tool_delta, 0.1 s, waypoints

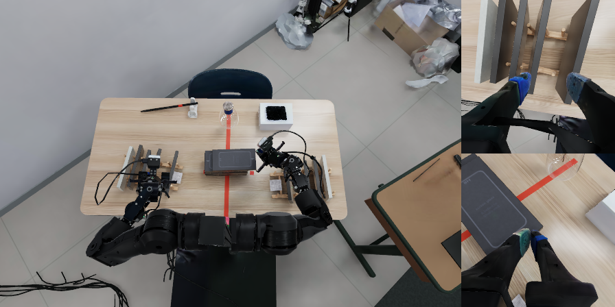R 104 1067 383, -56 65 51, 67 0 74, 0. L -307 1022 268, -19 84 50, 98 21 2, 43. Camera 1210, -1 94 33, 100 1 0

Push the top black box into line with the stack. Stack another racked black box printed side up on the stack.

R495503497500498500500 L476470512496499501501
